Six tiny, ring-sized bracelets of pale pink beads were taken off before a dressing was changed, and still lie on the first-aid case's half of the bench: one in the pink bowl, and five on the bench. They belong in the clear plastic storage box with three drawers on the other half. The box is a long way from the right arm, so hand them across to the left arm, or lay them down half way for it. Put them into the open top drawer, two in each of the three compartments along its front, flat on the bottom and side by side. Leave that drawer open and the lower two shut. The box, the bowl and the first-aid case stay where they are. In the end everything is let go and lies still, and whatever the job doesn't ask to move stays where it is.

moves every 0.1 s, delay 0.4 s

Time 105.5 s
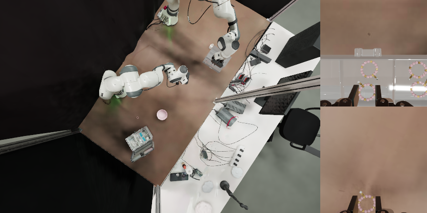C588 R546815332500600500482500402025e448688293 L645803378499600500418499557025e583695473

R501504500500500500526
R501503499500500500526 L501496500
R500502500500500500518 L500491499
R500497501500500500509 L500480500
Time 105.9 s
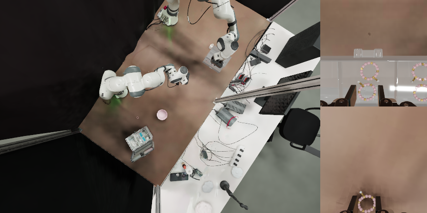C588 R546821332500600500482500402025e451692294 L645805378499600500418499557032e584696473

R499493501 L500474500
R499493501 L500482501
R498487500 L499483501
R498480500 L500480500
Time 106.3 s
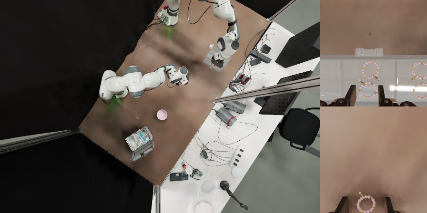C588 R546821331500600500481500402051e451692294 L645801378500600500418500557033e583695473

R498481500 L500481500
R497489501 L500492501
R498498501 L499505500
R499497500 L501504499
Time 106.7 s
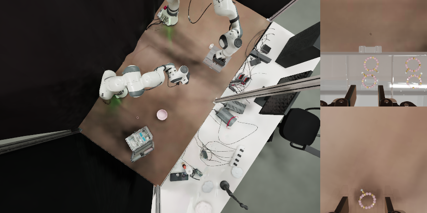C588 R547815331501600500481500402051e450690294 L645792378500600500418500557033e582692474

R499493501
R498495501
R498500501
R499502500
